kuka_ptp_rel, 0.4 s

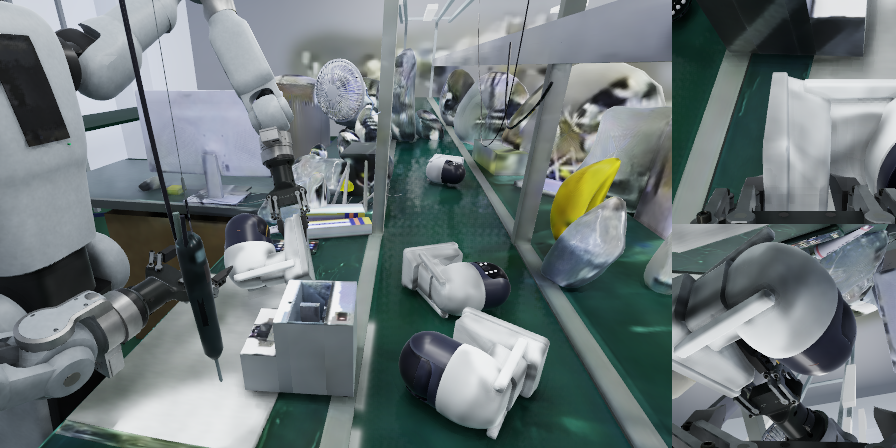R joints -34 39 -63 114 -131 -23 7, 262 112 181, 22 98 1, -94 21 26, 102. L joints 97 40 -13 -118 -61 -7 15, 381 280 148, 29 -42 -86, -95 -24 -21, 43. Camera 610 -473 517, -16 91 -39, 98 18 0

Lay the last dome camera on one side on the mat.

L: PTP_REL {A1 -0.95, A2 -21.87, A3 10.90, A4 10.49, A5 1.37, A6 -21.62, A7 5.56}
L: GRIP(0.0)
